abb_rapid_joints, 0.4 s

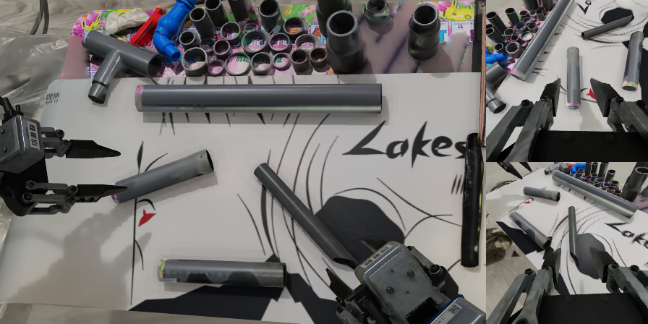R joints 22 28 -96 135 89 1 50, 416 -107 73, 70 31 -64, 40 -91 1, 44. L joints -13 -49 58 -58 -43 3 68, 590 109 76, 0 -72 -69, -100 0 0, 42. Camera 276 -103 705, 40 10 -91, -25 -94 -22
T_ROB_R: MoveAbsJ [22.4,28.3,-95.8,135.0,88.8,0.9,49.9], vmax, fine, tool0;
T_ROB_R: g_MoveTo 44.4;
T_ROB_L: MoveAbsJ [-12.7,-49.4,58.3,-58.0,-43.0,2.7,67.8], vmax, fine, tool0;
T_ROB_L: g_MoveTo 42.2;

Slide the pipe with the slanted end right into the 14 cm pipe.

T_ROB_R: MoveAbsJ [22.4,28.4,-95.8,135.0,88.8,0.9,50.0], vmax, fine, tool0;
T_ROB_R: g_MoveTo 45.5;
T_ROB_L: MoveAbsJ [-12.7,-49.0,58.3,-58.2,-43.0,2.9,67.9], vmax, fine, tool0;
T_ROB_L: g_MoveTo 43.8;
